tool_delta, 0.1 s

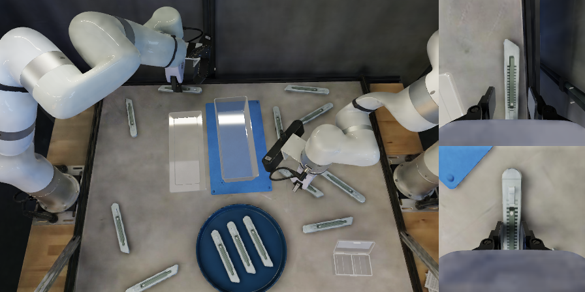R 242 960 339, 0 100 0, 60 0 80, 22. L -147 937 688, 0 100 0, 7 0 100, 46. Camera 978, -1 90 43, 100 1 0

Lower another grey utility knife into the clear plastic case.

R500501496500500500478 L500500500500500500499
